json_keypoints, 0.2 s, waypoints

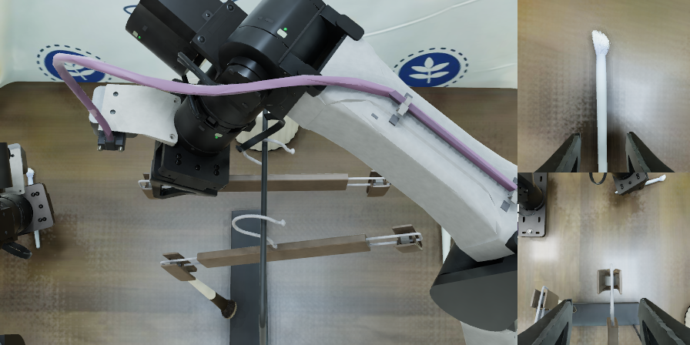R 194 96 308, -2 51 -86, 100 2 -1, 44. L 276 364 31, 51 16 -85, 29 -96 0, 30. Camera -83 -8 808, 48 1 -88, 2 -100 0
{"right": {"points": [195.9, 35.4, 410.9, 161.7, 95.8, 307.9, 225.4, 96.9, 307.1]}, "left": {"points": [215.1, 345.2, 132.8, 283.8, 340.3, 31.4, 269.1, 388.0, 31.4]}}

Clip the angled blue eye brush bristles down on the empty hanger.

{"right": {"points": [196.8, 39.8, 405.8, 162.2, 98.8, 302.0, 226.6, 99.8, 301.2]}, "left": {"points": [216.5, 345.8, 129.8, 285.2, 340.0, 28.4, 270.6, 388.0, 28.1]}}
